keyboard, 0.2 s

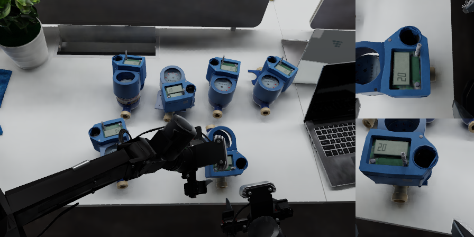R 198 744 197, -17 58 80, 98 1 20, 88. L 103 707 277, 67 71 20, 8 20 -98, 87. Camera 871, 4 87 50, 100 -4 0

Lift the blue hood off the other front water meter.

-
